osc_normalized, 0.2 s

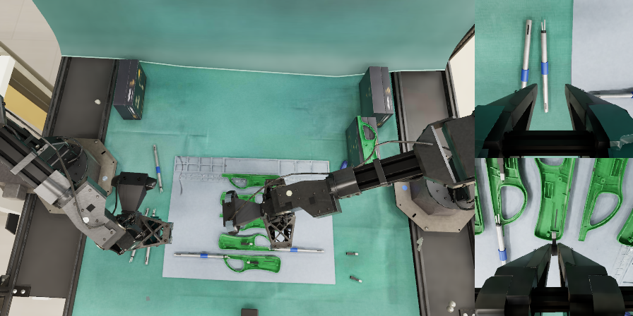R -91 -56 55, 1 -3 -100, 99 11 1, 5. L -138 247 75, 15 -3 -99, -2 -100 3, 28. Camera -236 27 890, 33 2 -94, 5 -100 0

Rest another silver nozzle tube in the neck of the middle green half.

[-0.007, 0.080, -0.057, 0.004, 0.009, -0.092, 1.00, 0.000, -0.001, -0.004, -0.008, 0.002, 0.004, 0.14]
